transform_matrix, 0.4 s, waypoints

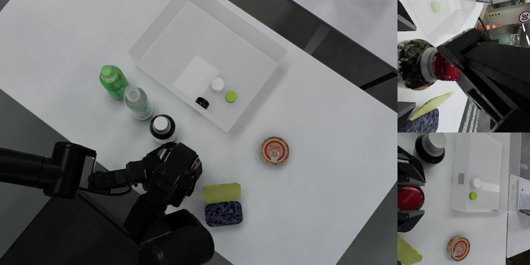R 463 -135 150, 64 4 -77, 7 -100 0, 37. L 460 -138 72, 71 -66 -26, -68 -73 0, 96. Camera 409 -205 1027, 14 11 -98, 61 -80 0
right matrix: 0.766 0.071 0.639 0.463 0.057 -0.997 0.042 -0.135 0.640 0.005 -0.768 0.150; gripper: 0.037
left matrix: 0.190 -0.680 0.708 0.460 -0.182 -0.733 -0.655 -0.138 0.965 -0.004 -0.263 0.072; gripper: 0.096

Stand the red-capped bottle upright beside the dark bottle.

right matrix: 0.766 0.071 0.639 0.463 0.058 -0.997 0.042 -0.135 0.640 0.005 -0.768 0.149; gripper: 0.000
left matrix: 0.193 -0.676 0.711 0.464 -0.178 -0.737 -0.652 -0.140 0.965 0.000 -0.262 0.071
